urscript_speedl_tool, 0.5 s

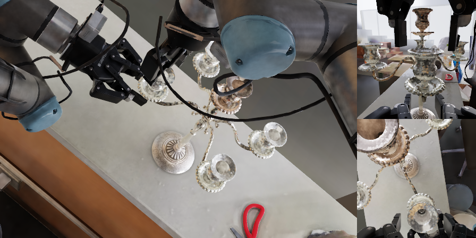R 197 589 411, 0 100 0, -70 0 -72, 68. L 188 677 413, 92 25 -32, -32 0 -95, 41. Camera 847, 32 83 45, 93 -36 0

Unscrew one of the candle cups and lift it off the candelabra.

speedl(in_tool([0.000, 0.001, 0.015, 0.00, 0.00, 0.00]), a=5) # right
rq_move(173) # right
speedl(in_tool([-0.001, 0.001, 0.013, 0.00, 0.00, 0.00]), a=5) # left
rq_move(255) # left
